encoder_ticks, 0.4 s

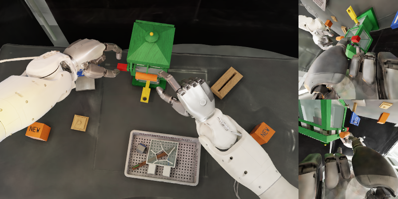R joints 41 -37 31 85 -133 -45 1, 525 -20 216, 63 72 -30, -50 7 -87, 42, tips -52 -68 200, -49 -121 200, -25 -77 96, -5 -80 91, 13 -87 82. L joints 112 -32 -53 72 -38 -13 18, 585 115 200, 3 -59 -81, 100 -5 7, 33, tips -47 74 196, -45 115 196, -25 77 98, -4 79 93, 14 85 83. Camera 237 13 950, 30 0 -95, 1 -100 0
2520,1626,2403,3010,537,1534,2056,42,-52,-68,200,-49,-121,200,-25,-77,96,-5,-80,91,13,-87,82,3323,1688,1444,2869,1619,1899,2258,33,-47,74,196,-45,115,196,-25,77,98,-4,79,93,14,85,83

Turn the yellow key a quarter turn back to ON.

2507,1630,2414,3022,598,1539,2057,45,-51,-69,200,-49,-120,200,-25,-77,96,-5,-80,91,13,-87,82,3323,1688,1444,2869,1619,1900,2258,36,-47,74,196,-45,115,196,-25,77,98,-4,79,93,14,85,83
